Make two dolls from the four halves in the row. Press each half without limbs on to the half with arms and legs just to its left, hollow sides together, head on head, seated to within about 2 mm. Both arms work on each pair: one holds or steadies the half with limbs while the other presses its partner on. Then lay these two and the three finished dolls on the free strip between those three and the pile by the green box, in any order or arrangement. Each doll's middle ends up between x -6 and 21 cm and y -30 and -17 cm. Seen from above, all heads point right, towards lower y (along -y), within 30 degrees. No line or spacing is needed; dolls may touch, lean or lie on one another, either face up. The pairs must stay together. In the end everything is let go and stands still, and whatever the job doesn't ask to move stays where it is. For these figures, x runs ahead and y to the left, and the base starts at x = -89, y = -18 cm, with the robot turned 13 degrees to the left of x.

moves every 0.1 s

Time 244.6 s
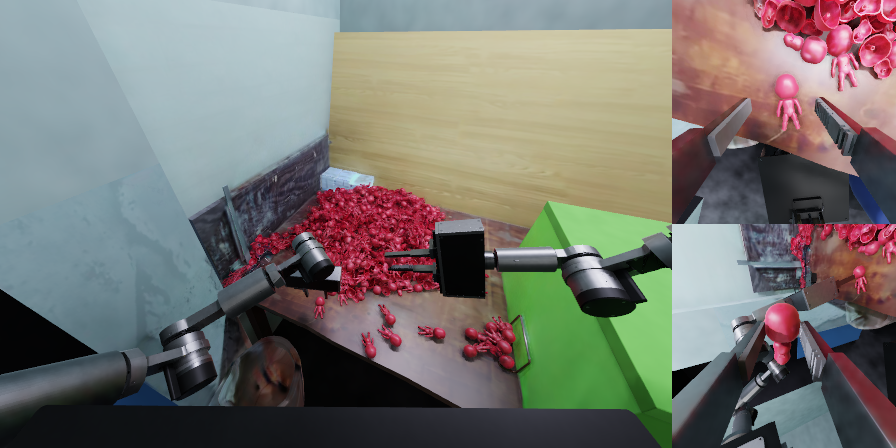C539 R530598337411534529529593479030e627510292 L485666360502598522600500491057e432605297 E500539

L501511512498490501500e510485507
L500508508499493501500e507489505
L500504504500496500500e504494503
L500502502e502498501
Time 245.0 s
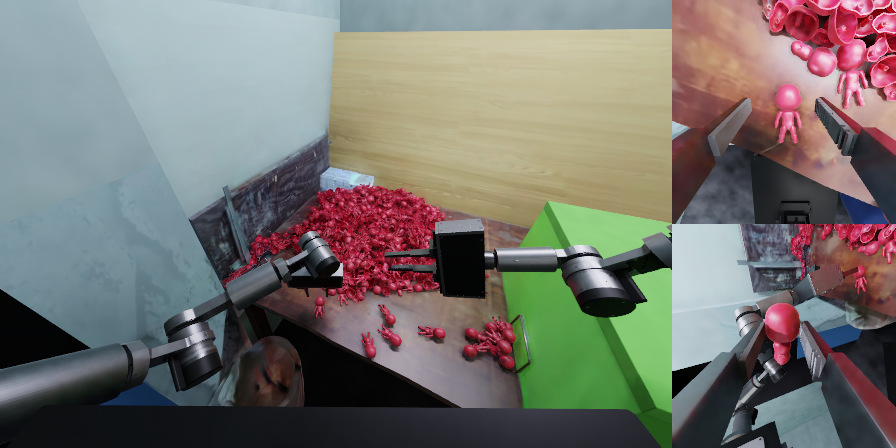C539 R530598337411534529529593479030e627510292 L485669363500598521600500500057e435601299 E500539

hold
hold
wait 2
L501506501500500500495
L503511502499500501495
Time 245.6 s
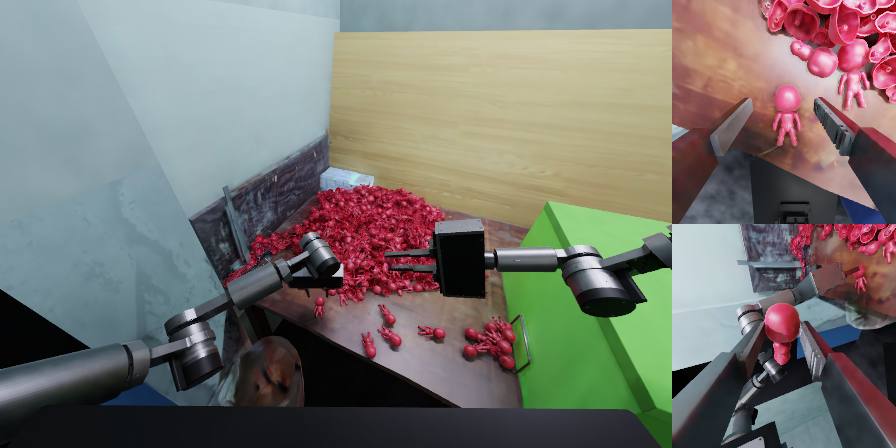C539 R530598337411534529529593479030e627510292 L486672363499598520600501500053e435601299 E500539

L505513502
L504508502
L501509500
L500512500
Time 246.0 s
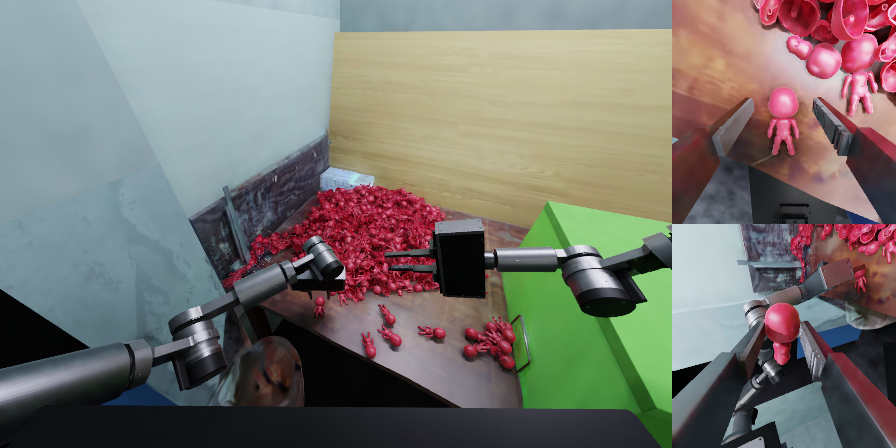C539 R530598337411534529529593479030e627510292 L487675364499598520600501500053e437600299 E500539

L500513500
L500511500
L500509500
L500505500500500500460
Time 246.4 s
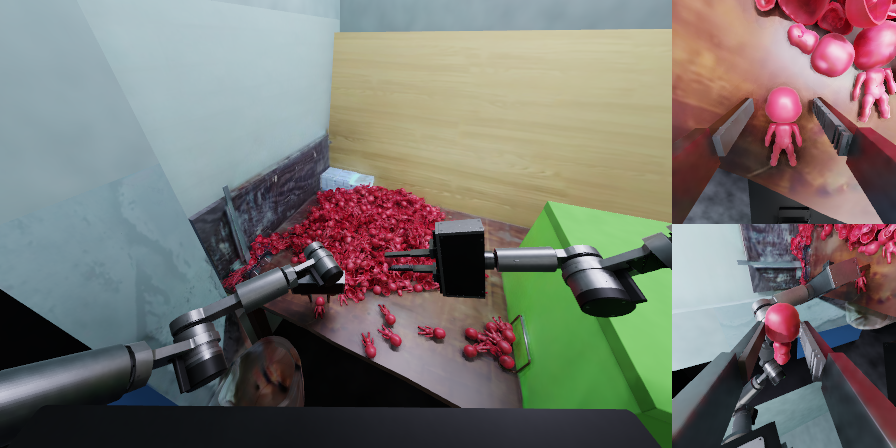C539 R530598337411534529529593479030e627510292 L487679364499598520600501501048e438600299 E500539

L500501500500500500460
L500500500500500500460
L500500500500500500471
L500500500500500500474
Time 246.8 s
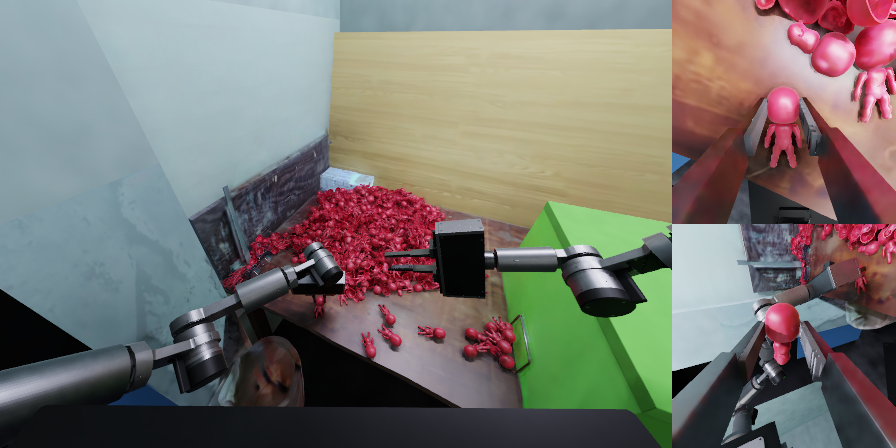C539 R530598337411534529529593479030e627510292 L487679364499598520600501501027e437601299 E500539

L500500500500500500474
L500500500500500500474
L501491500
L500482500
L507479496499500492490
L513480492497500484490
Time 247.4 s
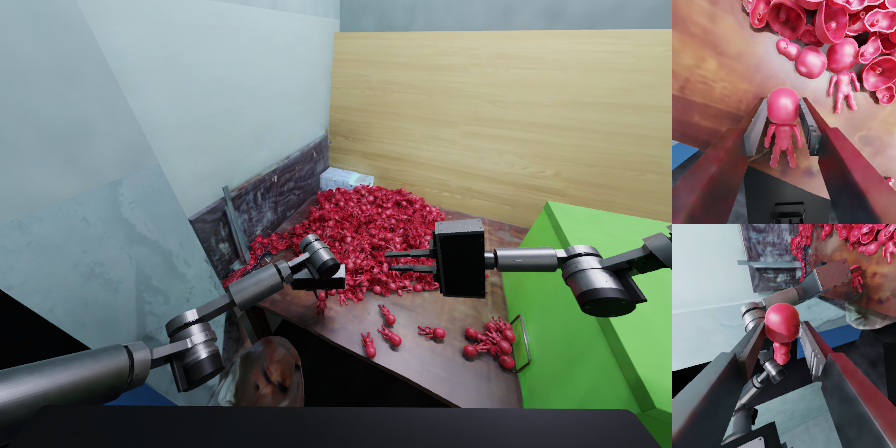C539 R530598337411534529529593479030e627510292 L490672363508598519600492500027e434602299 E500539

L514479492497501482490
L512480491496501482490
L514478492496501482490
L513479491496500482490
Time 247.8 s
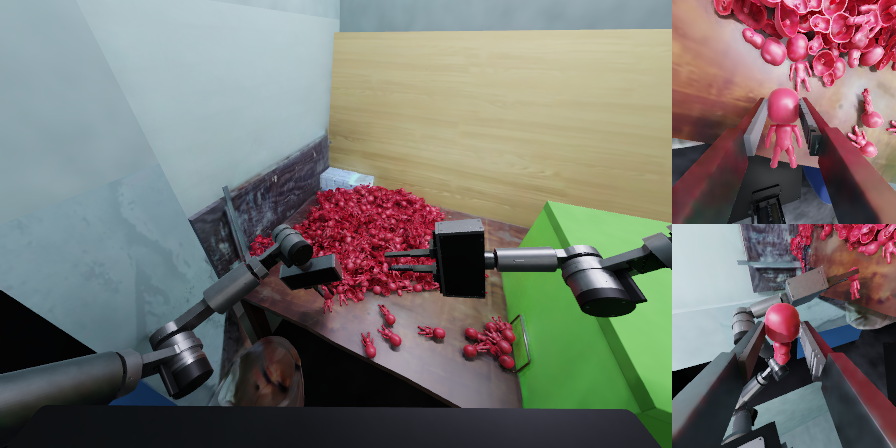C539 R530598337411534529529593479030e627510292 L496663359534593513594466500027e426609297 E500539

L513479491496500482490e491514490
L513479492496501483490
L514478492496501482490
L513478492497501482490
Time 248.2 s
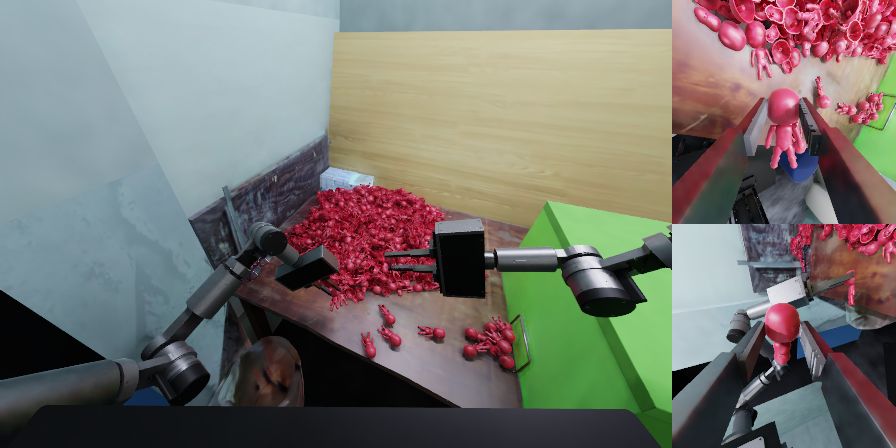C539 R530598337411534529529593479030e627510292 L502652355560579507579439502027e423614292 E500539

L513477492497500482490
L513477492496500482490
L512477491496501482490
L512477492496501482490
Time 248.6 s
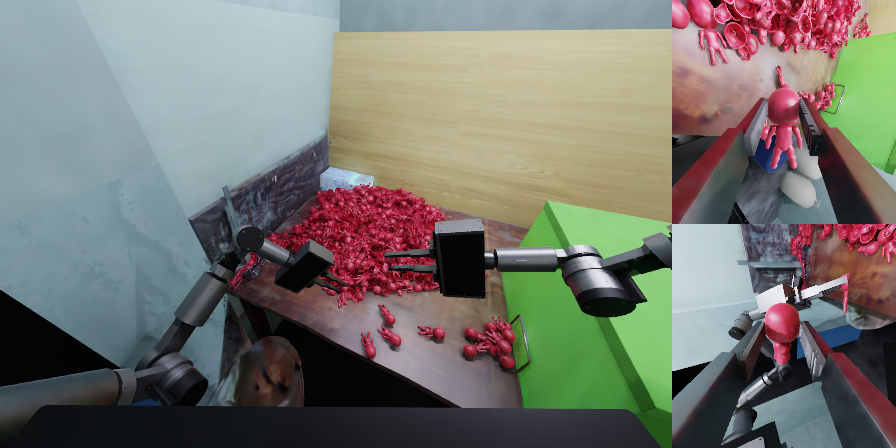C539 R530598337411534529529593479030e627510292 L507643352578563503563422505027e422617289 E500539

L512476493496501482490
L512476493496501482490
L512475493496500482490
L512475492496500482490
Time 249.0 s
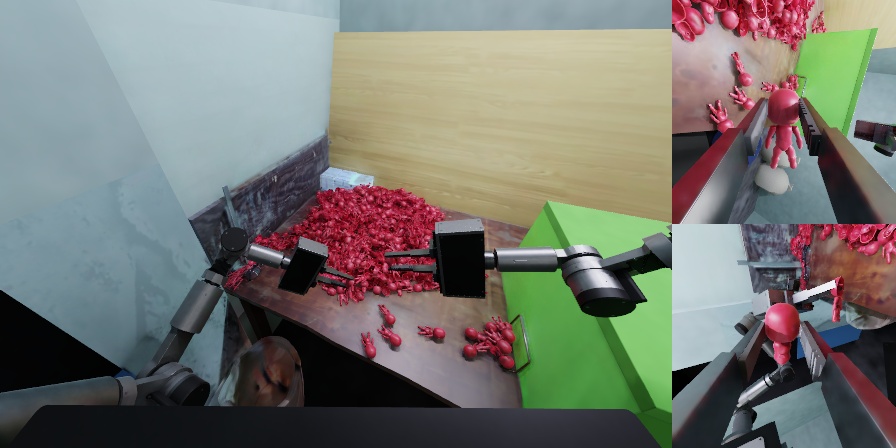C539 R530598337411534529529593479030e627510292 L512632349592540499540409509026e422620285 E500539

L511475492496501482490
L511475493497501482490
L511474493497500482490
L511474493496501482490
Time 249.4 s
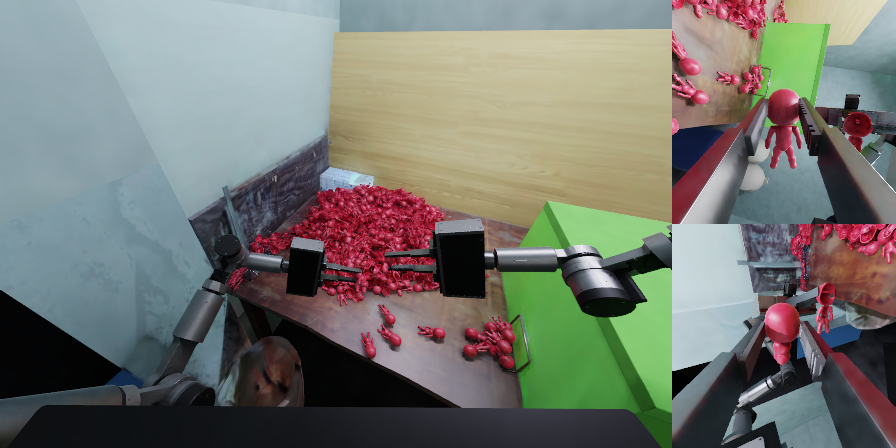C539 R530598337411534529529593479030e627510292 L517621346599514496514402514026e426622281 E500539

L510474494496501481490
L510474494496501482490
L510474493496501482490
L509473494496500482490
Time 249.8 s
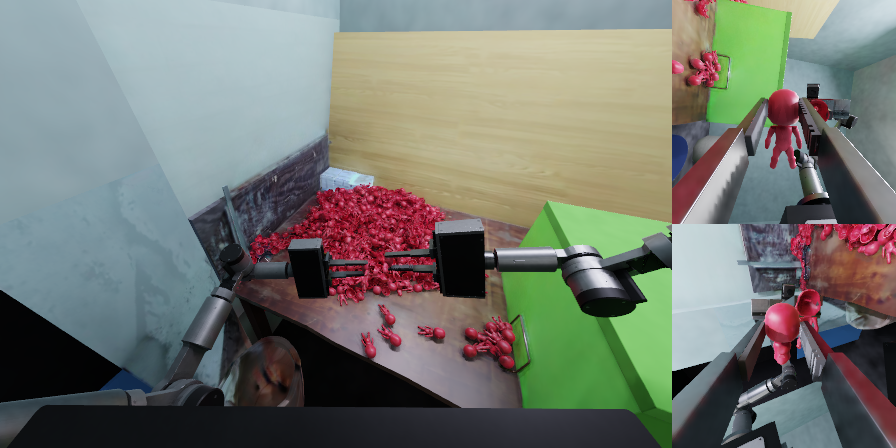C539 R530598337411534529529593479030e627510292 L521609343599486495487403519026e431622278 E500539

L509473494496500481490
L509473494496501481490
L505485497498501490490
L502495499
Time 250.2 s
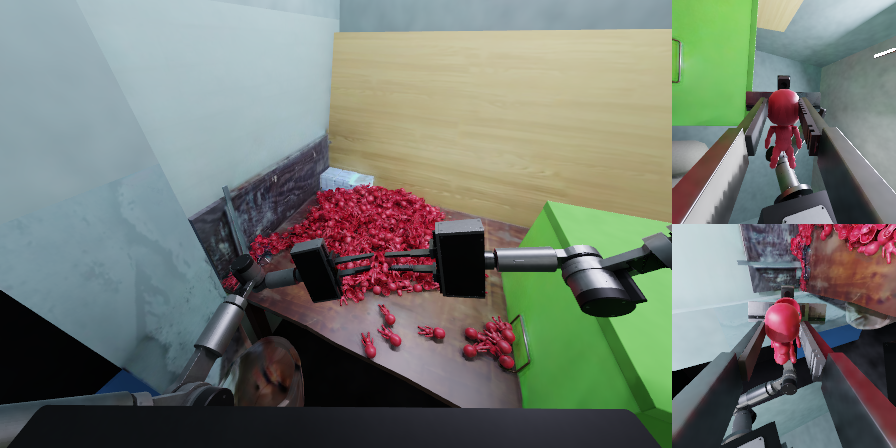C539 R530598337411534529529593479030e627510292 L524601341594467496469408524026e436621277 E500539

hold
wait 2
R498503501502501500490
R496506503504501500490
R495505502
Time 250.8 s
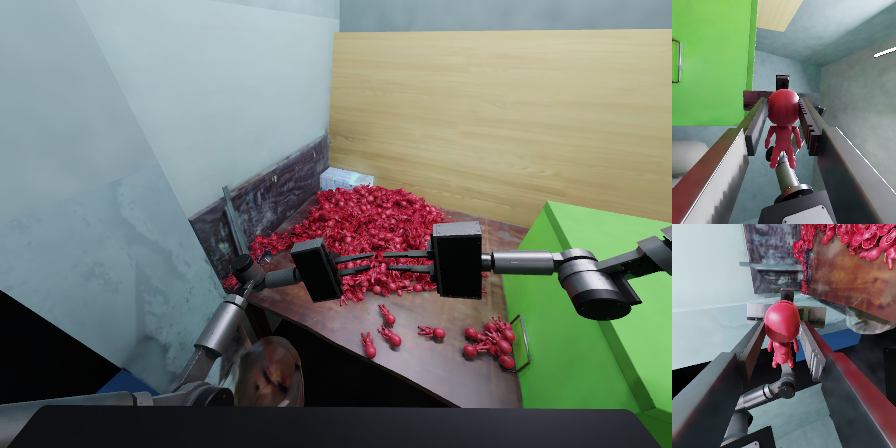C539 R528599338411533531529594482029e626512293 L524601341594467496469408524026e436621277 E500539

R494503502
R494503502
R494503502
R495502502
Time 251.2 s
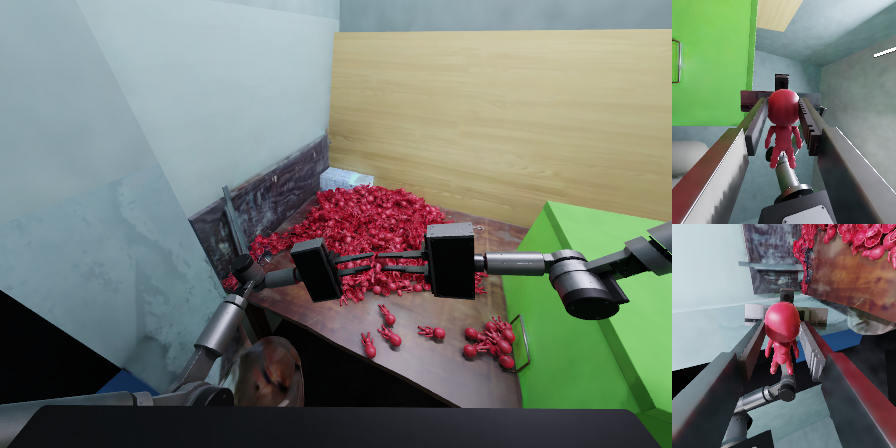C539 R526600339411533531529594482029e625513295 L524601341594467496469408524026e436621277 E500539

R496501501
R497502501
R497502501
R497501501
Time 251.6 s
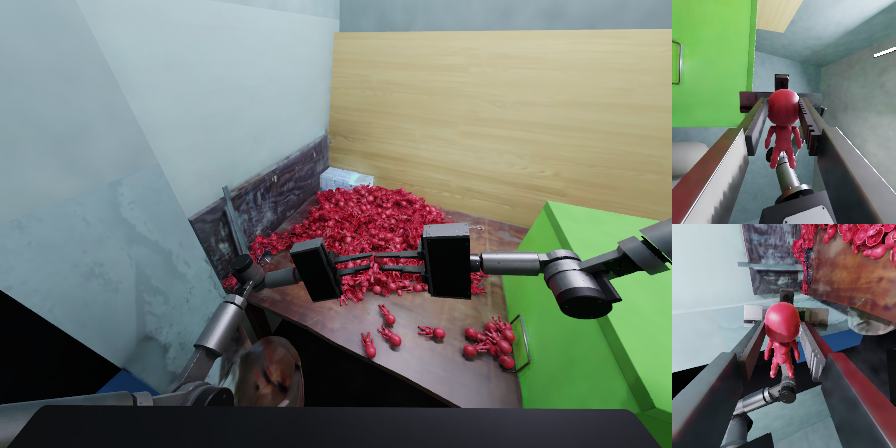C539 R525600340411533531528594481029e624514296 L524601342594467496468408523026e436621277 E500539

R497501501
R497502501
R497502501
R496501501
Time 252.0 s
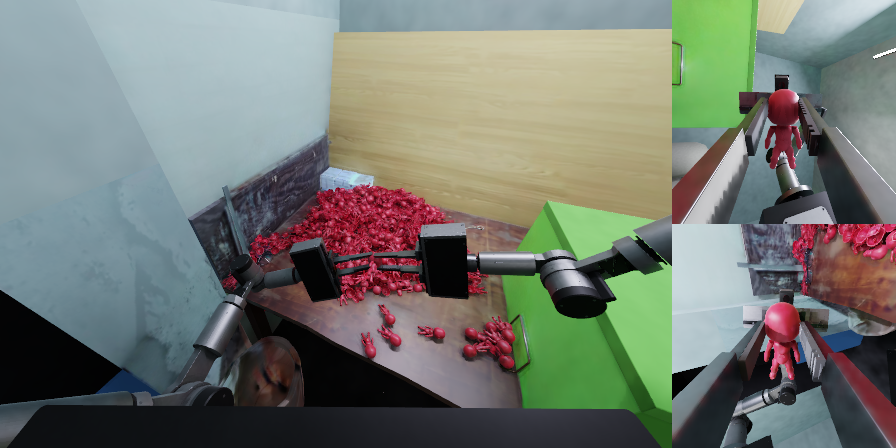C539 R524601340411533531528594481029e623514296 L523602342594467497469408523026e436621277 E500539

R496501500
R500500500
R500500500
hold
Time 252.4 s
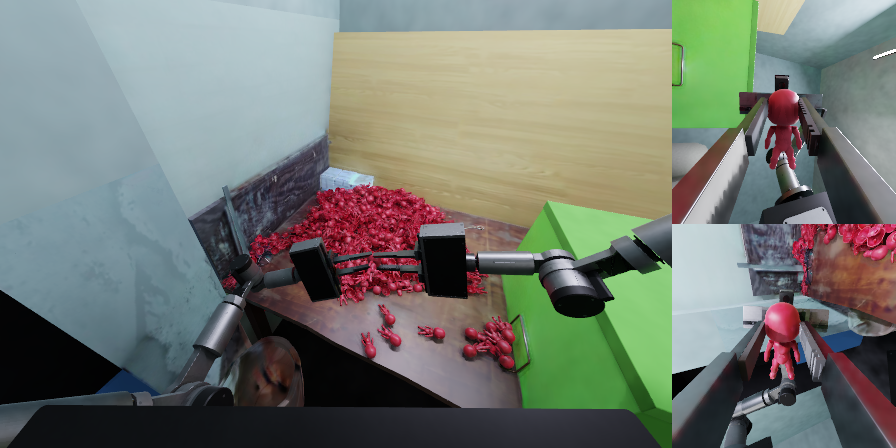C539 R524601341411533531529594481029e623514297 L523602343594467497469408523026e436621277 E500539

hold
L500499498500500500532
L500500498500500500532
L501500499500500500526
L501500500500500500513
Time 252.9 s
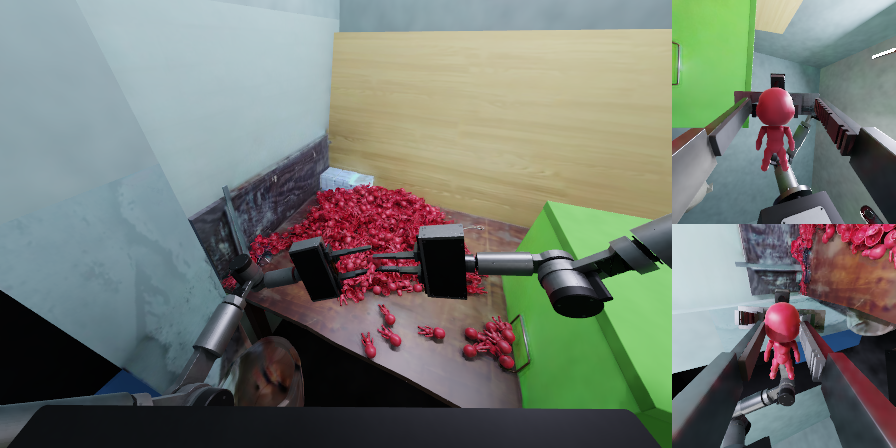C539 R524602340411534531529594481029e623514297 L523600342594466497468408523057e436621276 E500539

hold
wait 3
L495502501
L489504503
L487505504
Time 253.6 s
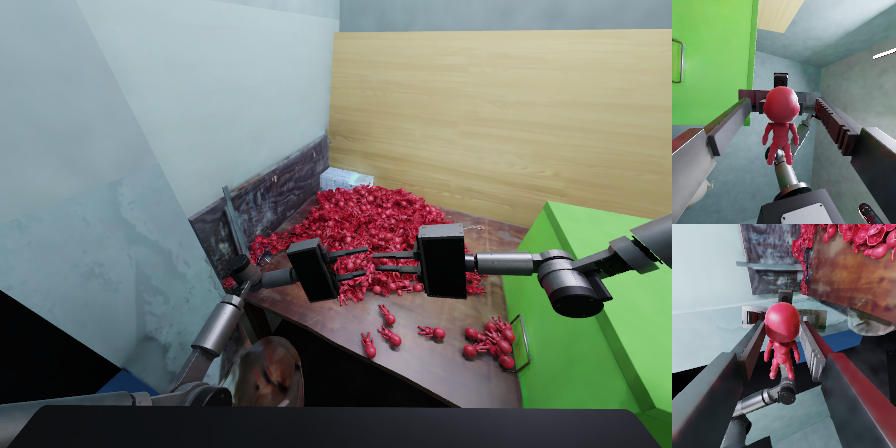C539 R523602340411534531529594481029e623514297 L521602342594467496469408524057e434622277 E500539

L488505505
L490504504
L479486507
L469469511
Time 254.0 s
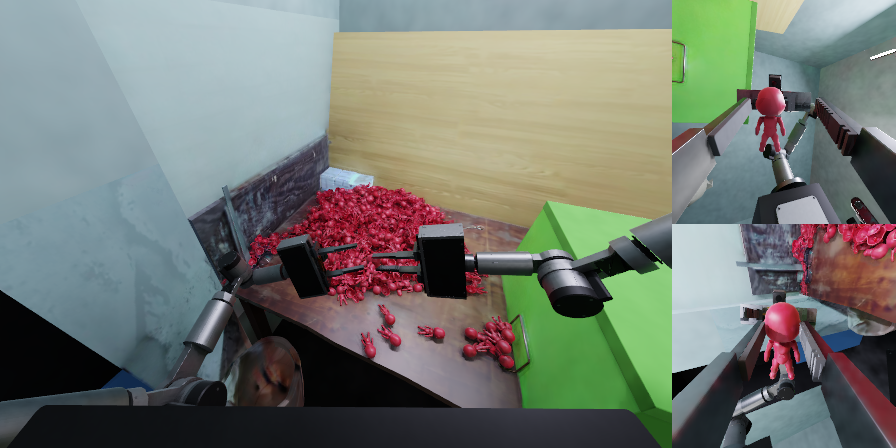C539 R523602340411534531529594481029e623514297 L514599345594467496469408525057e431622279 E500539

L481480507
L496496501
hold
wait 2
R501503500498501499490e499500500
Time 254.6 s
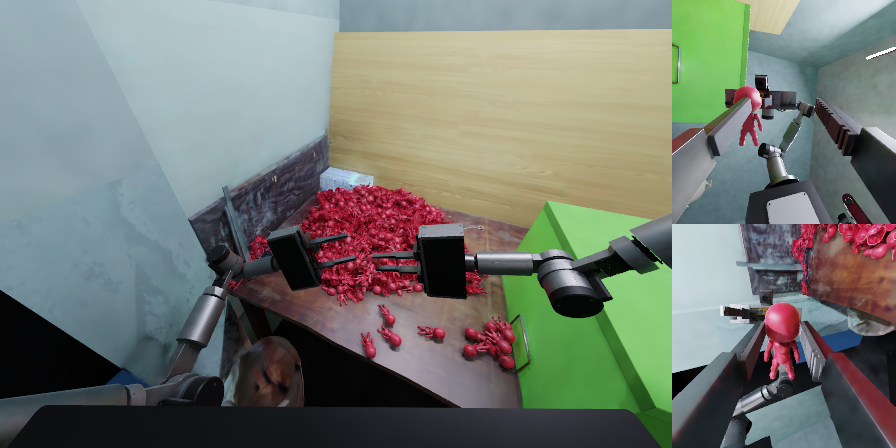C539 R523602340411534531529594481029e622514297 L510595346594466496468408524057e429621280 E500539

R503513501494503497490e496500502
R506526502489505494490e491500504
R510537501484507492490e487500505
R515545500480509490490e484500506
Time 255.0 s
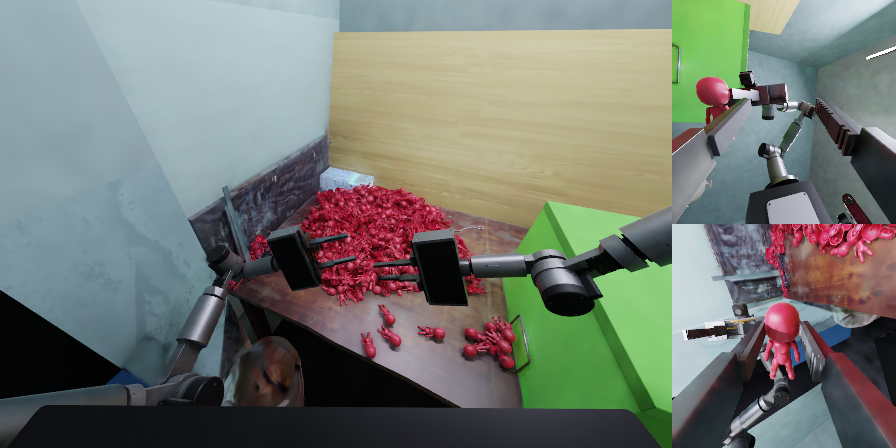C539 R526614341417548530535585461029e618514298 L510595346594466496468408524057e429621280 E500539

R521552499477512487490e481500507
R526555497475515485490e478499507
R531555493474518484490e476500507
R537554491475520483490e474500506
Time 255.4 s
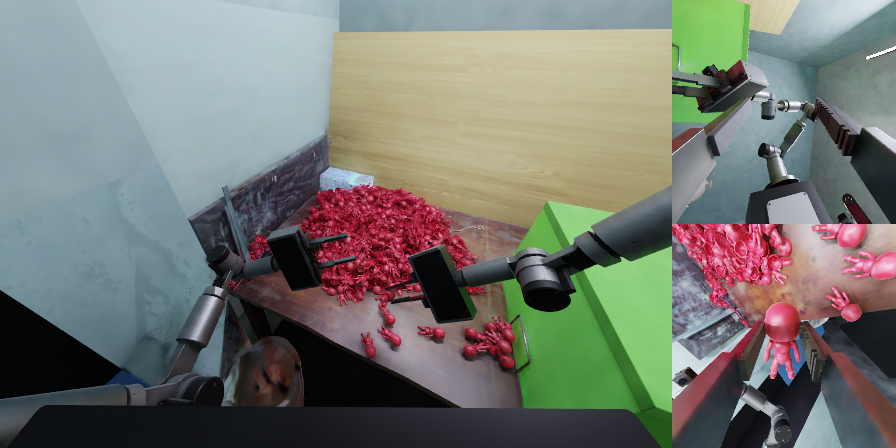C539 R539637339438574525536555424029e609514301 L510595346594466496468408524057e429621280 E500539

R541549488476522482490e474501506
R544543486477524481490e474501505
R544536484480525482490e474501504
R544529483483524482490e474502503
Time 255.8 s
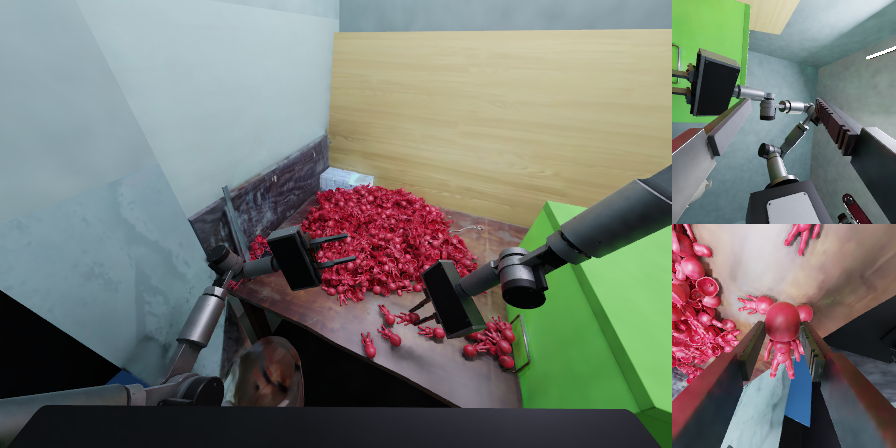C539 R558654333468594514513519403029e598514303 L510595346594466496468408524057e429621280 E500539

R542522482485524482490e477502502
R537515483488521484490e479502501
R531510486491518486490e482502501
R526506487493516488490e485502500
